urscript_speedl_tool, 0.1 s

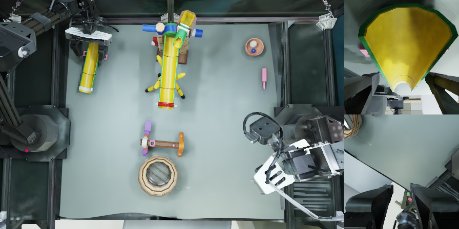R 237 587 -103, -9 97 -24, 84 20 51, 25. L -297 828 257, -11 71 -70, 99 -1 -17, 61. Camera 854, 0 100 7, 100 0 0

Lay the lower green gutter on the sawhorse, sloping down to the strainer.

speedl(in_tool([0.000, 0.000, 0.000, 0.00, 0.00, 0.00]), a=5) # right
rq_move(148) # right
speedl(in_tool([0.000, 0.000, 0.000, 0.00, 0.00, 0.00]), a=5) # left
rq_move(1) # left
